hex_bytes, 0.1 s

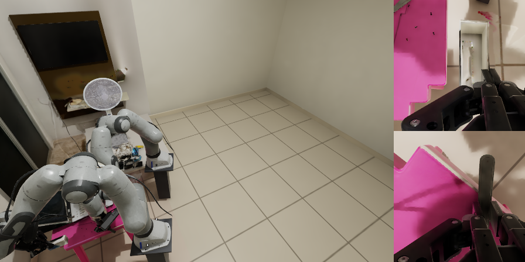R -561 1227 578, 1 100 0, -43 0 -90, 13. L -753 1074 413, 41 89 19, 42 -1 -91, 2. Camera 1240, 0 62 79, 100 0 0

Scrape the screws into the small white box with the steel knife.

7F67E680F8057FD7CBFFF800800800800800800FFB
